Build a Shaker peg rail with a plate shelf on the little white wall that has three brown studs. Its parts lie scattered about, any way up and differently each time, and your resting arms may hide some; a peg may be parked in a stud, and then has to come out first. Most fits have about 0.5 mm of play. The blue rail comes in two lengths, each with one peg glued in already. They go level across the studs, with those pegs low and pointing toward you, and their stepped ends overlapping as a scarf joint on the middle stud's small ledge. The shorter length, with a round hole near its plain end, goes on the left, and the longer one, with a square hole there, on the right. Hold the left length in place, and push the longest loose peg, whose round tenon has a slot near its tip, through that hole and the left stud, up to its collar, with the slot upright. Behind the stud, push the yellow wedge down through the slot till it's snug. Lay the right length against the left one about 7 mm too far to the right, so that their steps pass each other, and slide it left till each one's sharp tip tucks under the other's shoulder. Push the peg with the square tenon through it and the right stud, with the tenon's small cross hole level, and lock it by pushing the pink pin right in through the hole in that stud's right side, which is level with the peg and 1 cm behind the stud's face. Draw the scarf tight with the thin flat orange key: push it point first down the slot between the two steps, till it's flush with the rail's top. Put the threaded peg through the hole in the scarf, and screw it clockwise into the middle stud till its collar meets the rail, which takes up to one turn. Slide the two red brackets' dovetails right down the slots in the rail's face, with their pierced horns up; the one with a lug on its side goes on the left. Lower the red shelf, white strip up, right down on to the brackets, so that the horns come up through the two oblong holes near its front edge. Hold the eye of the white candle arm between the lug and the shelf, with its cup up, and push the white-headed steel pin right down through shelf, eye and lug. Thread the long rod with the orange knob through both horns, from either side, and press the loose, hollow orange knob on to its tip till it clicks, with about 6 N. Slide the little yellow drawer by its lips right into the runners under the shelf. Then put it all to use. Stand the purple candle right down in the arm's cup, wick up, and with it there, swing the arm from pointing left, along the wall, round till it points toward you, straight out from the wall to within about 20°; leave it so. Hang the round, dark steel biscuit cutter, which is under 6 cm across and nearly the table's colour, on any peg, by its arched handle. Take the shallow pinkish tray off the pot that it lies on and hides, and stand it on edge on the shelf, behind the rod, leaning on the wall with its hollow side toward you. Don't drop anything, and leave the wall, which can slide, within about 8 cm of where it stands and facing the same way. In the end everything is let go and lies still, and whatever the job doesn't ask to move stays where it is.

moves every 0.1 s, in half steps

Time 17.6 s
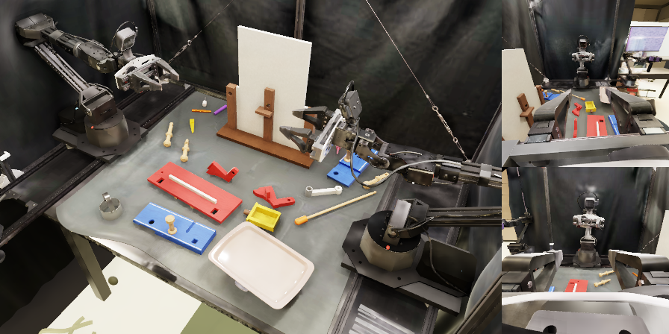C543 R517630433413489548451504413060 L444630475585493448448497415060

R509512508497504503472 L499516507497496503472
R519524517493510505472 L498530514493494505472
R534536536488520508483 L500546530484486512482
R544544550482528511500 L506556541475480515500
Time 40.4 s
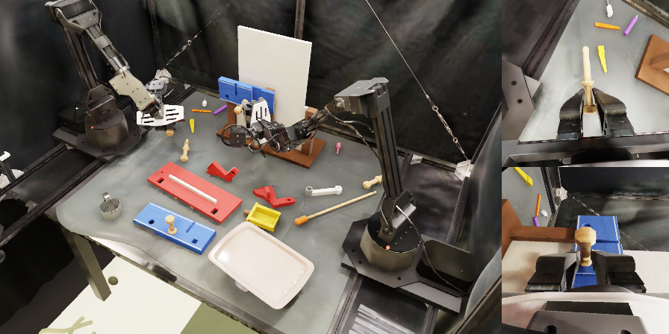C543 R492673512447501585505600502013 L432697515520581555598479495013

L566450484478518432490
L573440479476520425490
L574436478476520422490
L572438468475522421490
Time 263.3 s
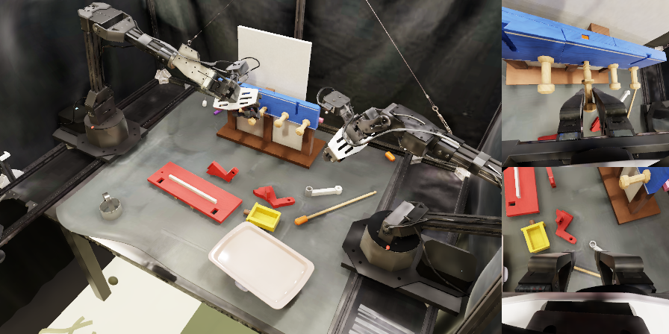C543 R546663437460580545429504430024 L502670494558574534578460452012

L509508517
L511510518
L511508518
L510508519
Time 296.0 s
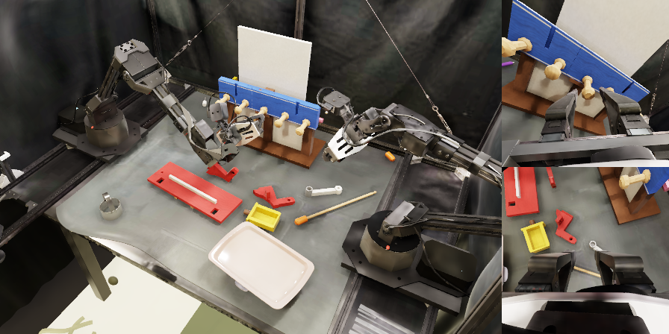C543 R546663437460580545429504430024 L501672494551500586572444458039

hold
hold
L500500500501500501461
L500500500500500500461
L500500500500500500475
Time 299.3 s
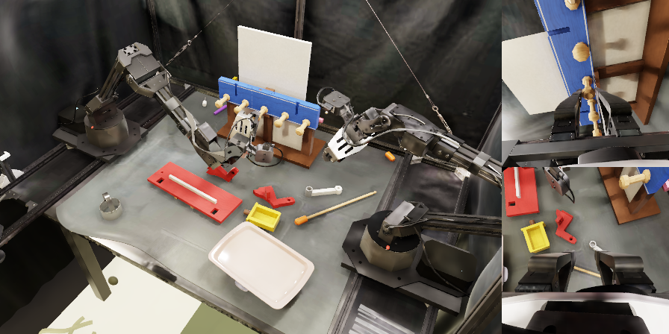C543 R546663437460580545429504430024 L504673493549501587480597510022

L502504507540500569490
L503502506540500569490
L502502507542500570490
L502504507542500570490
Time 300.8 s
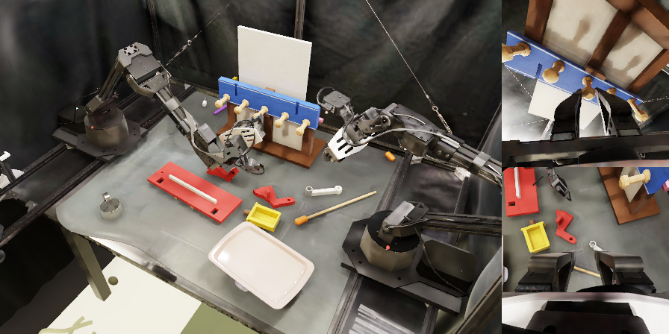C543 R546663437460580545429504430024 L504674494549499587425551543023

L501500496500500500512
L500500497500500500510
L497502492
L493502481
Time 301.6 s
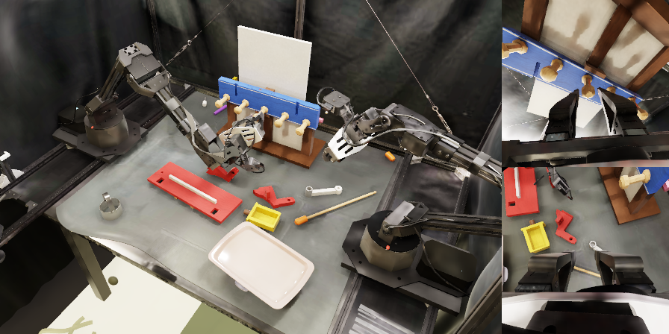C543 R546663437460580545429504430024 L503673494548498588425550542033

L481490453493500493500
L482472457489498488500
L485458460486496482500
L481442461479494473500
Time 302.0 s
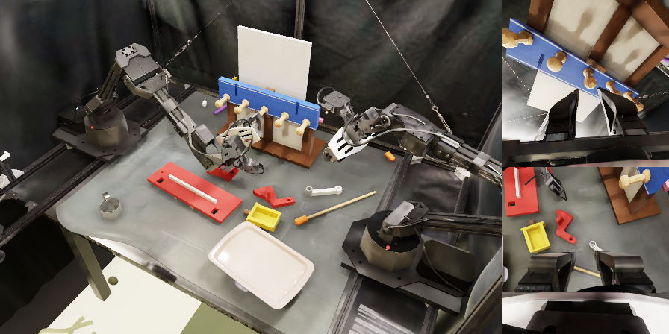C543 R546663437460580545429504430024 L501670491545498589426556538032

L475428462474494466500
L468426458471496452500
L462432455469498442500
L459462453468502431500
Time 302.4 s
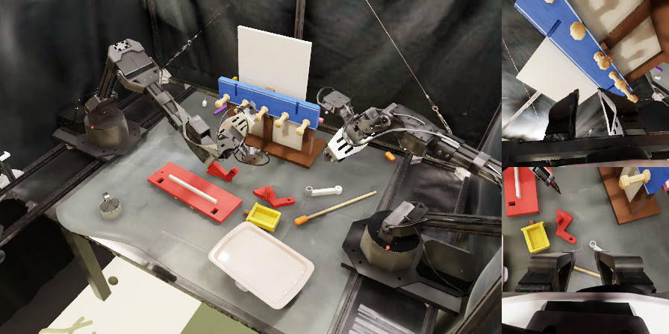C543 R546663437460580545429504430024 L497660487541499591445579526032

L461488451466506424500
L462516450463510421500
L463534448462512420500
L481544464459510426500
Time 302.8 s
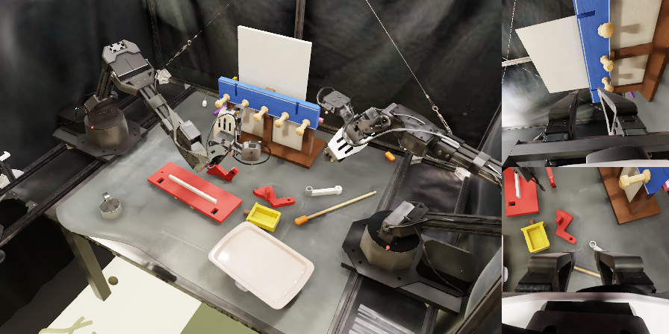C543 R546663437460580545429504430024 L492660482543497590487599510032

L500550479460508434500
L520552505463506445500
L534550519466506451500
L537542531473504462500
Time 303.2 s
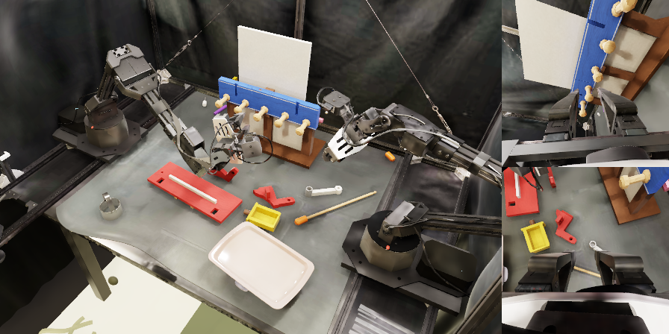C543 R546663437460580545429504430024 L495667483547500588529595485032

L534538531479504470500
L524530519485504481500
L518526510489504488500
L508518497493504493500
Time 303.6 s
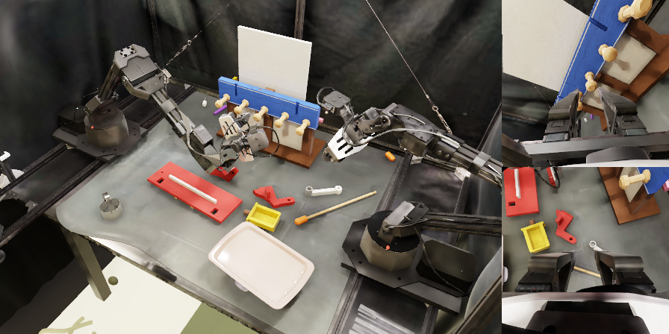C543 R546663437460580545429504430024 L500670488548501588541589477033

L501512493
L497510489
L497508489
L497508489
L496508486
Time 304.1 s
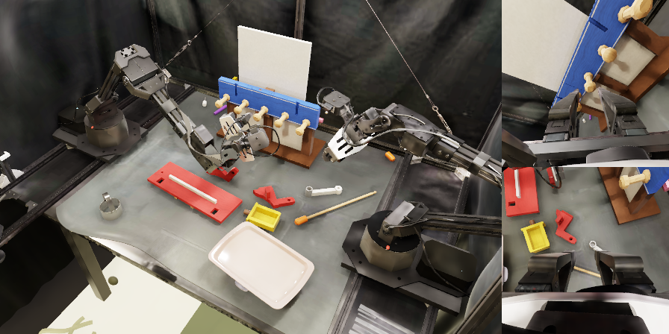C543 R546663437460580545429504430024 L501671489548501588541588476033

L497508492
L497506492
L497502492
L498502493
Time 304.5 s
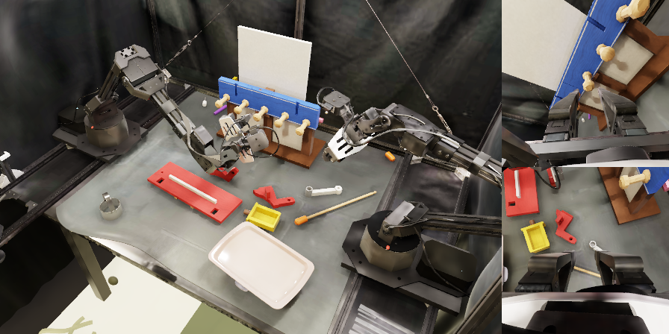C543 R546663437460580545429504430024 L500672488548502588541588475033

L498502496
hold
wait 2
L503500506498500496506
L505500510497500489506
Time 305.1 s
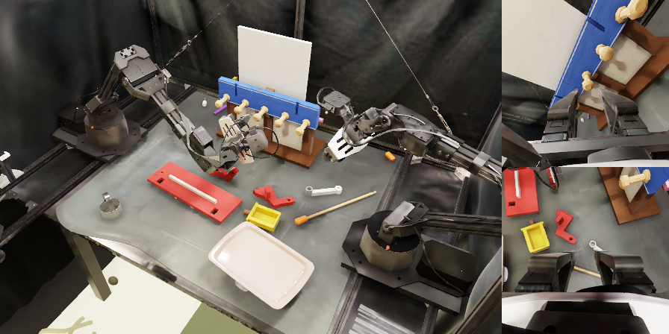C543 R546663437460580545429504430024 L500672488548502587542587474036

L506500514494500486500
L508500518494500486500
L511498521497500492500
L511494523
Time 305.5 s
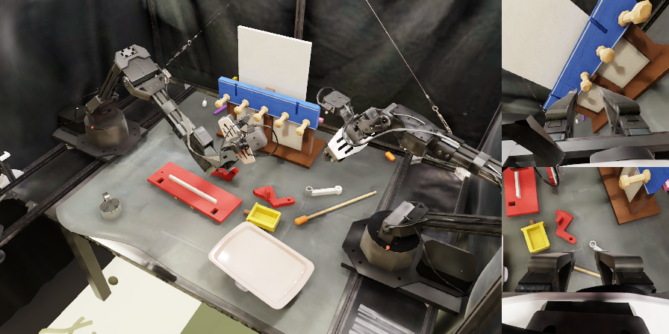C543 R546663437460580545429504430024 L501673489550502587547583471038

L510494525
L510492522
L510494522
L510492522
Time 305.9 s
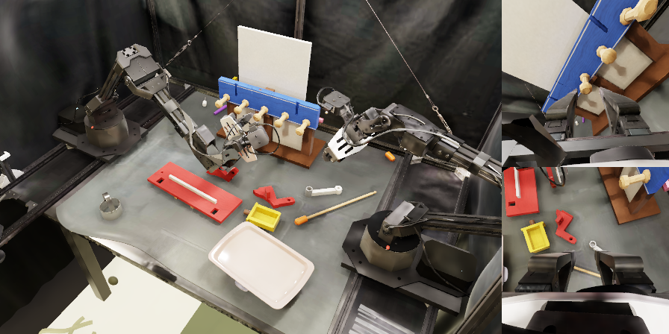C543 R546663437460580545429504430024 L502673491550502587547583471038

L507492519
L505490515
L505490512
L505490512
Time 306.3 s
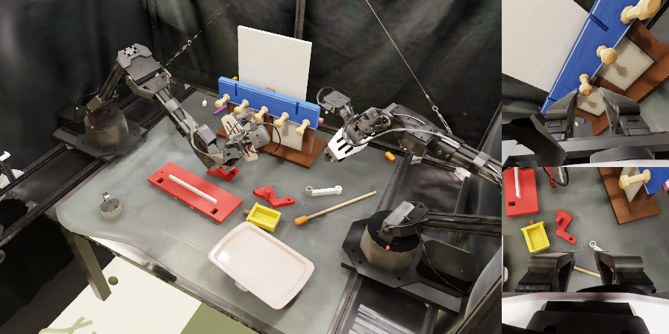C543 R546663437460580545429504430024 L503673492550502587547583471038

L505490512
L503490511
L503490508
L502490510
L502490510
L503490508
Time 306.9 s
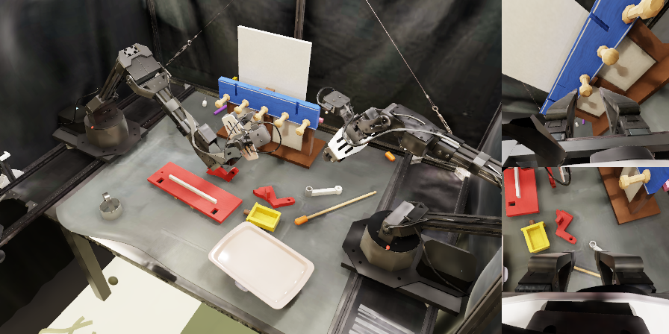C543 R546663437460580545429504430024 L503673493549501587547583472038

L500490506
L501492501
L500492500
L500496500
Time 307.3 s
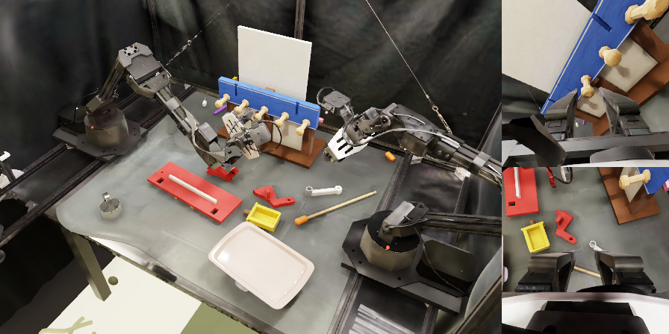C543 R546663437460580545429504430024 L503673494549501587548583472038

hold
hold
L500498500500500500462
L500498500500500500462
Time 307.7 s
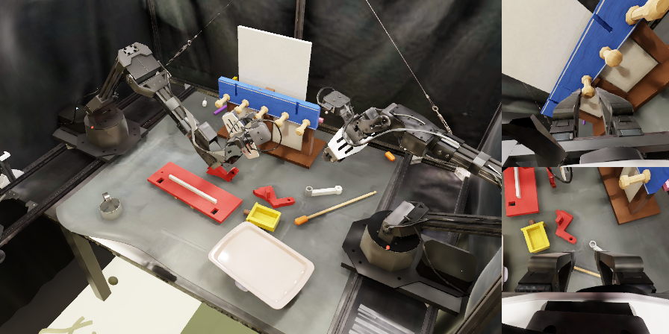C543 R546663437460580545429504430024 L503672494549501587548583472023

L500500500500500500476
L500500500500500500479
L500500500500500500479
L500500500500500500479
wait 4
L500500503
L500500506
L500500506516498528490
L502500507531498552490
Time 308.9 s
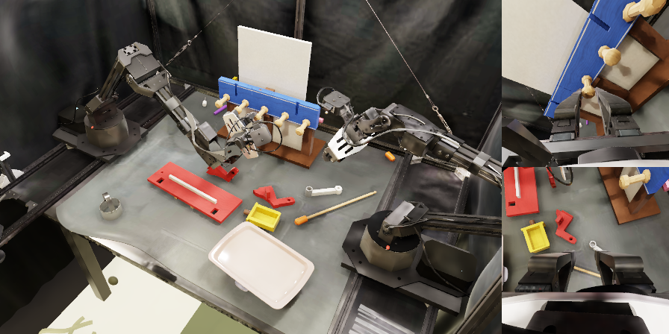C543 R546663437460580545429504430024 L503672494549501587540589476022

L502500507539498567490
L502502507542498570490
L503504506542498573490
L503504506543498571490
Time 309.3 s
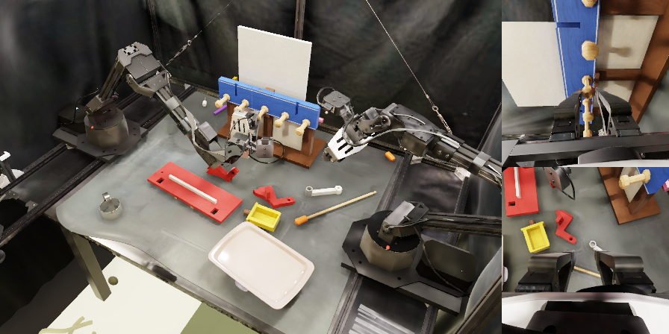C543 R546663437460580545429504430024 L504672494548502587496600500022

L502504507543500571490
L503504506543500571490
L502504507545500573490
L503504506543500571490
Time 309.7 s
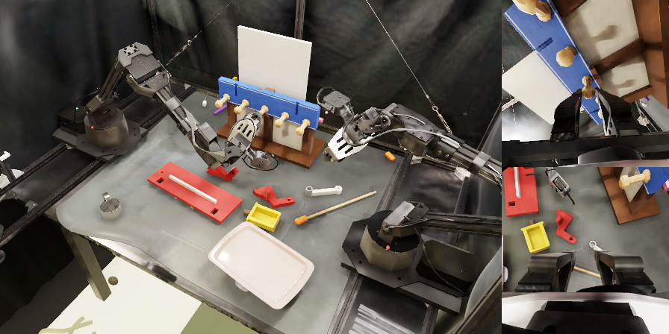C543 R546663437460580545429504430024 L504673494548501588452584526022

L503504506543500571490
L503504506543500571490
L503506506529500545490
L500506506512500519490
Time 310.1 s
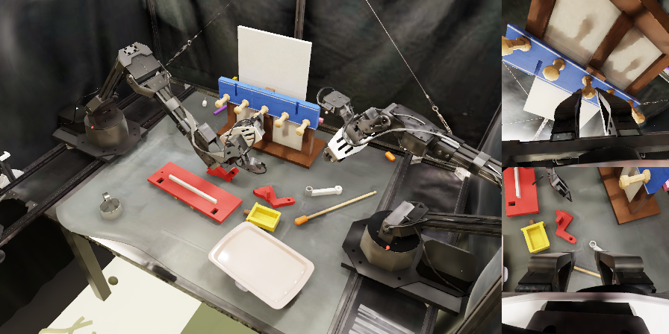C543 R546663437460580545429504430024 L504674494548500587427556540022

L502506504506500505490
L500504506
L502504504
L502504504
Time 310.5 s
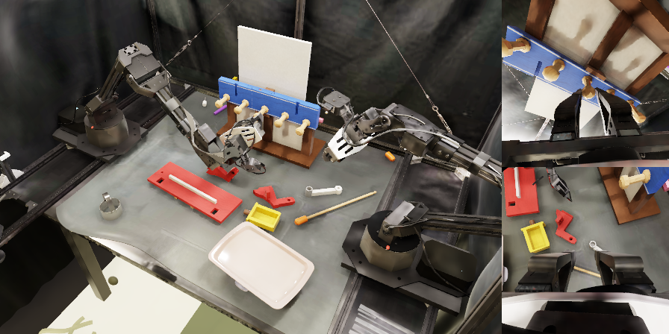C543 R546663437460580545429504430024 L504674494549499587427555541022

L502504504
L502504504
L501502501500500500514
L500500497500500500512
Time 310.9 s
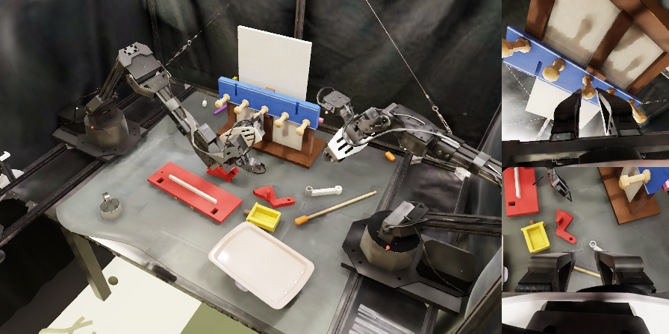C543 R546663437460580545429504430024 L504674495549499587427554542028

L500498497500500500510
L498502493
L493502483
L489502477
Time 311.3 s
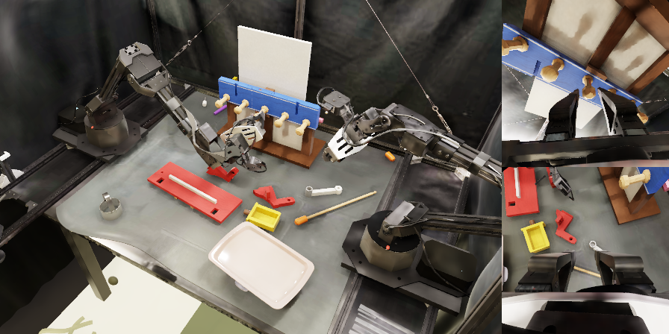C543 R546663437460580545429504430024 L504673495548498588427554541033

L486502471
L485504465
L485502448491508495500
L485498438485510489500
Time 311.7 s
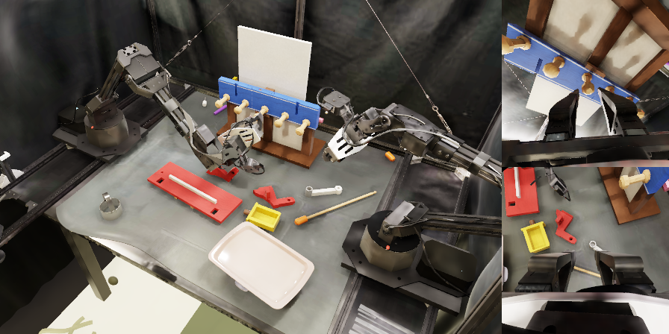C543 R546663437460580545429504430024 L502673492549498587427555542033

L482488433472510472500
L481474432460510458500
L470464449451502437500
L461456465446494419500
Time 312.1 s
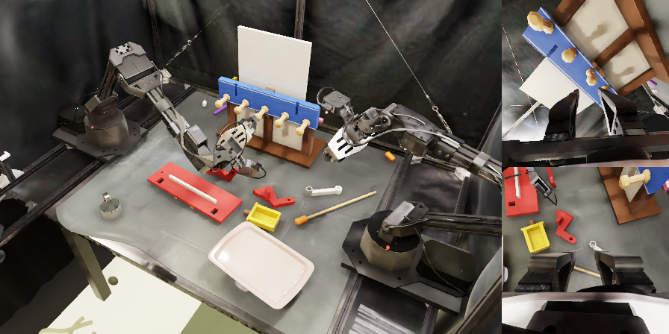C543 R546663437460580545429504430024 L499670485551502586448580529033

L462458479446490408500
L465460485448490405500
L481464483447496406500
L493468481448500408500
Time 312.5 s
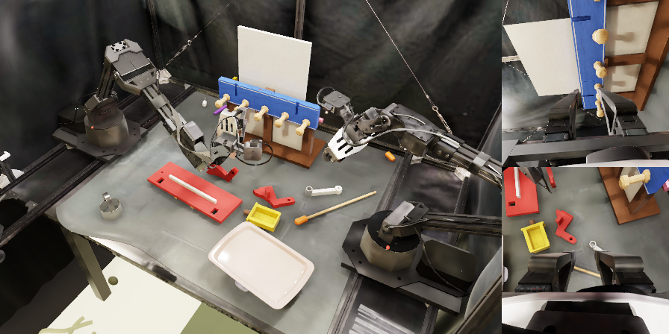C543 R546663437460580545429504430024 L495664485546500589501600500033

L511488485453504420500
L524504492458506430500
L529528504469506451500
L528548514477502466500
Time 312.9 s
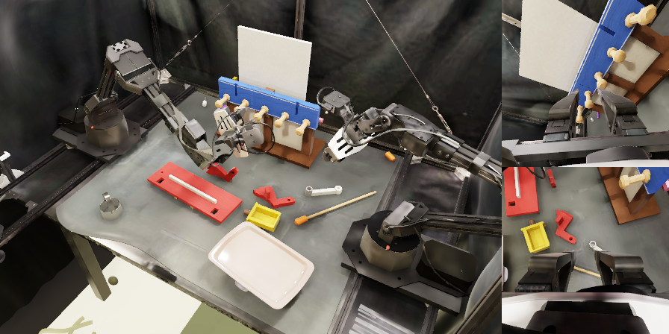C543 R546663437460580545429504430024 L498665486549500587540589478033

L522554514486502482500
L516550509491500492500
L508532497494502497500
L502518491
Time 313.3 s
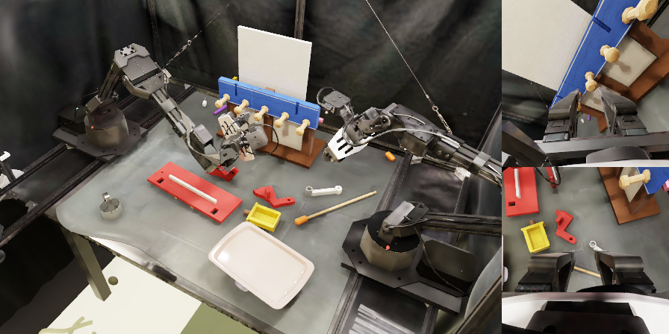C543 R546663437460580545429504430024 L500671489548500588544586475033

L501510487
L499508489
L499508489
L499508489
